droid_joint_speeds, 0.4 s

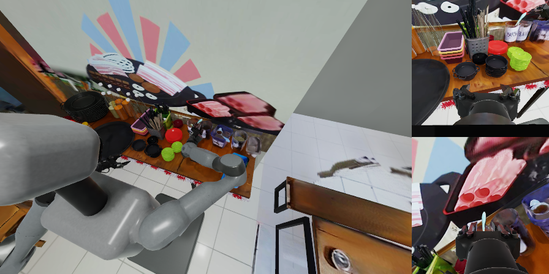R joints 26 54 -88 96 131 46 28, 715 -74 213, 96 17 -23, 0 -79 -61, 43. L joints 116 -70 -72 -136 -24 34 31, 294 344 124, 78 -19 -59, -23 -97 0, 89. Camera 12 -367 1018, 58 20 -79, 33 -95 0

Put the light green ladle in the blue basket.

[-0.06, -0.01, 0.09, 0.00, -0.08, -0.03, 0.07, 0.50, 0.00, 0.00, 0.00, 0.00, 0.00, 0.00, 0.00, 0.00]
